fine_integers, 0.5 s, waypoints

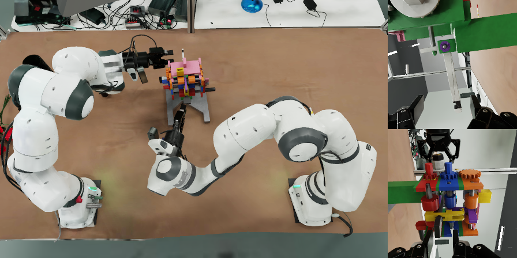R 294 44 271, 97 -25 -3, 2 -2 100, 32. L 585 99 246, 12 -99 -3, 12 4 -99, 64. Camera -177 3 1172, 39 0 -92, -1 -100 0
29432,4372,27057,13499,10264,10176,3204,58520,9882,24588,68,21352,-20644,6447

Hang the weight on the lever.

24931,-3350,33540,17863,7279,8202,4964,56910,15954,28961,6378,19905,-16065,6797
